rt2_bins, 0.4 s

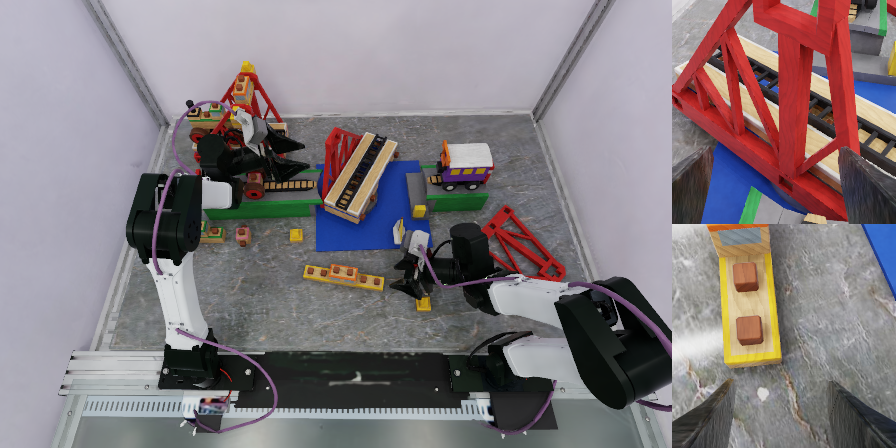R 205 -103 43, 24 88 -42, 96 -28 -4, 44. L 464 114 165, 25 -96 9, -97 -25 0, 60. Camera -110 4 850, 49 3 -87, 1 -100 -3

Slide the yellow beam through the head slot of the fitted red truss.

0 128 129 128 128 127 129 123 128 128 128 128 128 128 76
